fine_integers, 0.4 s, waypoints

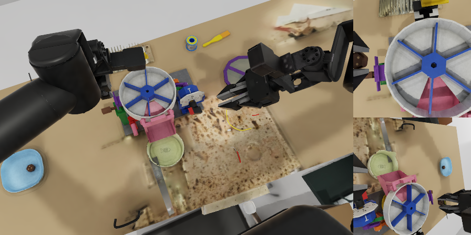R 356 -171 281, 24 68 -69, 95 -31 2, 17. L 540 99 213, 13 -3 -99, -97 17 -14, 24. Camera 167 39 822, 33 -14 -93, -38 -92 0
35591,-17112,28065,-20536,-14991,-8901,1709,53959,9941,21318,-19592,23423,-1690,2432

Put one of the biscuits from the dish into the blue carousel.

35610,-17108,28088,-20547,-14984,-8892,1779,53058,5281,21102,-18355,24152,-2161,0
